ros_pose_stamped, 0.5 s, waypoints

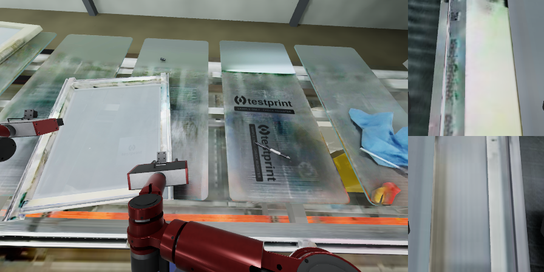R 436 65 22, 59 5 -81, 6 -100 -1, 64. L 620 512 28, 71 5 -71, 6 -100 -1, 63. Camera 227 -34 548, 51 -6 -86, -6 -100 4
right_pose: {position: {x: 0.4363, y: 0.0645, z: 0.0220}, orientation: {x: -0.950, y: -0.026, z: -0.312, w: 0.016}}
right_gripper: {position: 0.0635}
left_pose: {position: {x: 0.6196, y: 0.5125, z: 0.0283}, orientation: {x: -0.923, y: -0.027, z: -0.383, w: 0.015}}
left_gripper: {position: 0.0629}

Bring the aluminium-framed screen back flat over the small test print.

right_pose: {position: {x: 0.4391, y: 0.0634, z: 0.0205}, orientation: {x: -0.947, y: -0.029, z: -0.318, w: 0.011}}
right_gripper: {position: 0.0375}
left_pose: {position: {x: 0.6592, y: 0.5157, z: 0.0226}, orientation: {x: -0.924, y: -0.032, z: -0.382, w: 0.013}}
left_gripper: {position: 0.0368}
